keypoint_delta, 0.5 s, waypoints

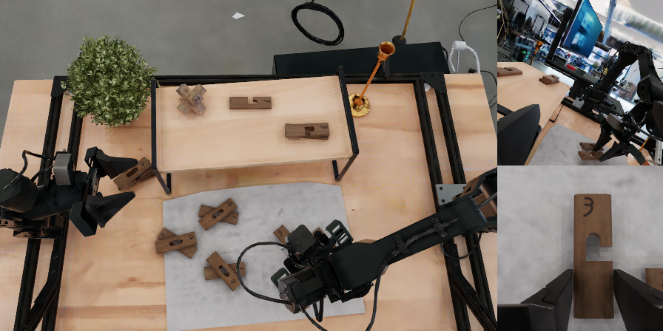R 117 890 132, -27 90 35, 76 -2 65, 28. L -204 700 232, 96 -16 22, 13 -46 -88, 80. Camera 926, 1 94 35, 100 -1 0

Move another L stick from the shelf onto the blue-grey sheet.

R503510497521499519479500482 L500500500
